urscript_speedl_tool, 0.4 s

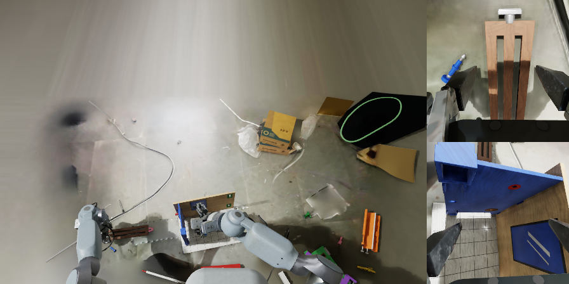R -114 1341 363, -58 77 27, -15 -42 89, 101. L -547 1545 341, 0 100 -4, -13 4 99, 71. Camera 1564, -1 87 50, 100 2 0

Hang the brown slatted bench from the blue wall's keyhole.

speedl(in_tool([0.000, 0.000, 0.000, 0.00, 0.00, 0.00]), a=5) # right
rq_move(0) # right
speedl(in_tool([0.001, 0.002, 0.017, 0.00, 0.00, 0.00]), a=5) # left
rq_move(84) # left
